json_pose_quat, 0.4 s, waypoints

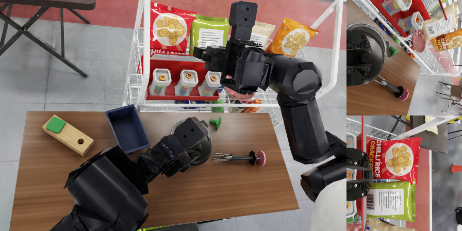R 613 -88 234, 75 -1 -66, -1 -100 0, 16. L 367 -54 137, 39 -72 -57, -88 -47 -1, 21. Camera 157 204 747, 42 -29 -86, -15 -96 25
{"right": {"position": [0.613, -0.088, 0.234], "rotation": [0.001, 0.910, -0.007, 0.414], "gripper": 0.016}, "left": {"position": [0.367, -0.054, 0.137], "rotation": [0.233, 0.760, -0.458, 0.398], "gripper": 0.021}}

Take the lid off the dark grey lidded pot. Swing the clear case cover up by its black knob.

{"right": {"position": [0.664, -0.090, 0.237], "rotation": [0.002, 0.924, -0.008, 0.382], "gripper": 0.000}, "left": {"position": [0.306, -0.031, 0.133], "rotation": [0.238, 0.758, -0.457, 0.400], "gripper": 0.000}}
